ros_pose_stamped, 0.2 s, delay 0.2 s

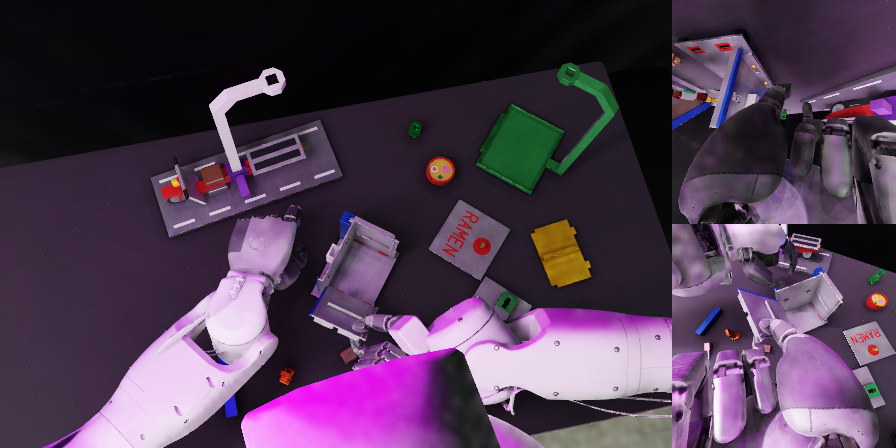R 297 -21 134, 70 61 -37, 69 -45 57, 1, tips -42 -89 193, -41 -95 192, -28 -77 98, -6 -78 91, 12 -85 82. L 470 31 52, 28 -31 -91, 96 1 29, 29, tips -47 78 196, -47 116 196, -26 79 99, -6 81 93, 13 87 83. Camera 172 34 1059, 29 -6 -96, -21 -98 0
right_pose: {position: {x: 0.2971, y: -0.0208, z: 0.1343}, orientation: {x: -0.641, y: -0.526, z: -0.559, w: 0.017}}
right_gripper: {position: 0.0008}
right_thumb: {thumb_x: -0.0416, thumb_y: -0.0895, thumb_z: 0.1932}
right_index: {index_x: -0.0414, index_y: -0.0952, index_z: 0.1922}
right_middle: {middle_x: -0.0280, middle_y: -0.0772, middle_z: 0.0981}
right_ring: {ring_x: -0.0064, ring_y: -0.0777, ring_z: 0.0915}
right_little: {little_x: 0.0123, little_y: -0.0848, little_z: 0.0818}
left_pose: {position: {x: 0.4697, y: 0.0312, z: 0.0515}, orientation: {x: 0.702, y: 0.679, z: -0.005, w: 0.213}}
left_gripper: {position: 0.0287}
left_thumb: {thumb_x: -0.0468, thumb_y: 0.0783, thumb_z: 0.1958}
left_index: {index_x: -0.0467, index_y: 0.1160, index_z: 0.1961}
left_middle: {middle_x: -0.0262, middle_y: 0.0791, middle_z: 0.0991}
left_ring: {ring_x: -0.0060, ring_y: 0.0813, ring_z: 0.0934}
left_little: {little_x: 0.0128, little_y: 0.0866, little_z: 0.0831}

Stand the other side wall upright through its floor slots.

right_pose: {position: {x: 0.2992, y: -0.0037, z: 0.0968}, orientation: {x: -0.670, y: -0.512, z: -0.536, w: 0.021}}
right_gripper: {position: 0.0000}
right_thumb: {thumb_x: -0.0420, thumb_y: -0.0888, thumb_z: 0.1937}
right_index: {index_x: -0.0416, index_y: -0.0957, index_z: 0.1925}
left_pose: {position: {x: 0.4697, y: 0.0315, z: 0.0517}, orientation: {x: 0.703, y: 0.679, z: -0.005, w: 0.213}}
left_gripper: {position: 0.0291}
